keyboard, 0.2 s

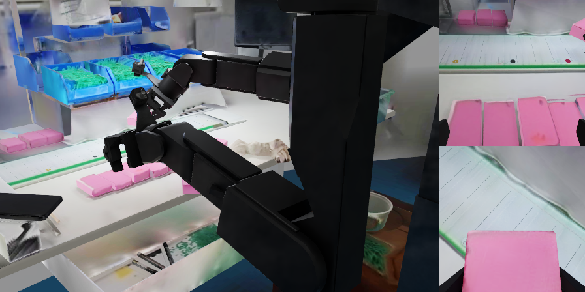R -185 339 1060, -64 77 9, 13 -1 99, 67. L -179 325 815, -61 35 71, 75 -2 66, 99. Camera 405, 0 37 93, 100 -1 0

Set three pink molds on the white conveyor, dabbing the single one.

R> a22 f4 s5 e2 x40
